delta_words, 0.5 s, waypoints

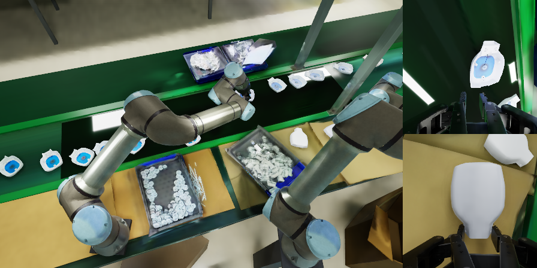R 744 984 689, -18 98 -7, -51 -3 86, 45. L 273 975 890, 42 85 31, 10 -39 92, 24. Camera 1065, 1 84 54, 100 -1 0

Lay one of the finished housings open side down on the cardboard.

R right 0 tipaway 0 close 40 L left 17 down 31 away 17 tipnear 1 tipleft 1 close 1
